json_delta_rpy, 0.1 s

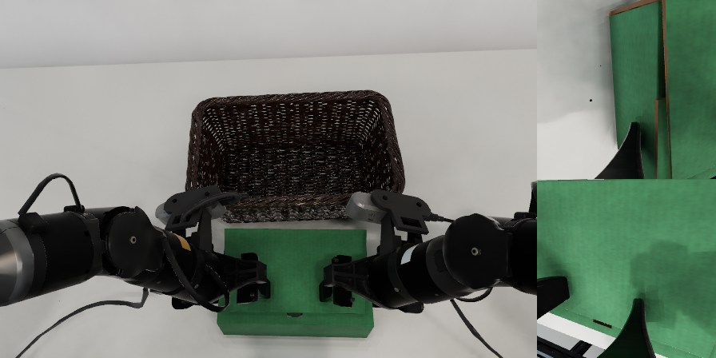R 165 -66 67, 8 42 -90, 0 -90 -43, 64. L 172 74 69, 6 -42 -90, -6 -91 42, 64. Camera 6 11 625, 50 4 -86, -1 -100 -5

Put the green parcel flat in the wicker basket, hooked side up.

{"right": {"position": {"x": 0.4, "y": 0.2, "z": 0.0}, "grip": 0.64}, "left": {"grip": 0.63}}
